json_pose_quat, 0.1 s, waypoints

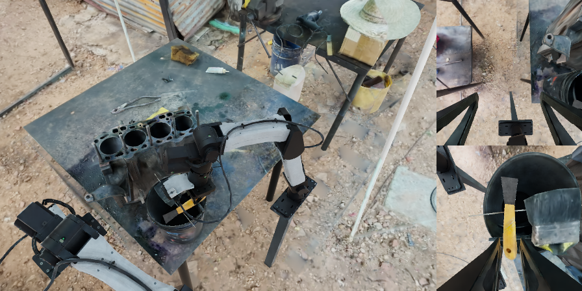R 191 30 223, 7 21 -97, 96 -27 1, 34. L 281 352 308, 47 0 -88, 0 -100 0, 98. Camera -174 332 1052, 41 -47 -78, -75 -66 0
{"right": {"position": [0.191, 0.030, 0.223], "rotation": [0.062, -0.791, -0.601, -0.093], "gripper": 0.034}, "left": {"position": [0.281, 0.352, 0.308], "rotation": [0.002, 0.970, 0.002, 0.244], "gripper": 0.098}}

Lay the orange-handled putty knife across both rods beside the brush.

{"right": {"position": [0.188, 0.020, 0.261], "rotation": [0.061, -0.792, -0.601, -0.091], "gripper": 0.035}}
